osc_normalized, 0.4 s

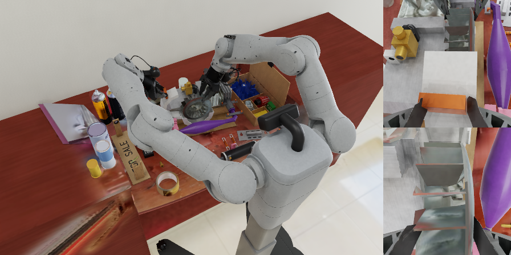R 503 6 203, 10 41 -91, -98 21 -1, 46. L 537 170 278, 5 -66 -75, -99 9 -14, 37. Camera -363 525 1178, 57 -31 -76, -48 -88 0

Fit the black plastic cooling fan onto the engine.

[0.001, 0.001, -0.073, 0.000, 0.000, 0.000, 0.98, 0.000, 0.000, 0.000, 0.000, 0.000, 0.000, 0.28]
